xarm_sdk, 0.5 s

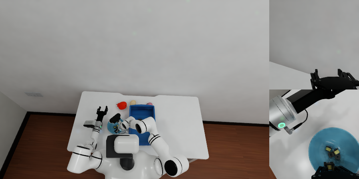R 313 135 72, 13 32 -94, 77 -63 -11, 14. L 473 277 153, 100 -7 -6, -4 -93 36, 62. Camera -112 -36 1417, 53 4 -84, 8 -100 1
right.set_servo_cartesian([312.7, 135.1, 72.5, -173.4, -18.8, 48.4])
right.set_gripper_position(193)
left.set_servo_cartesian([473.2, 277.3, 153.3, 99.5, -68.4, 77.4])
left.set_gripper_position(850)

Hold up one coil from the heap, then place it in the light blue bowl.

right.set_servo_cartesian([312.4, 137.0, 59.8, -173.6, -18.7, 48.7])
right.set_gripper_position(0)
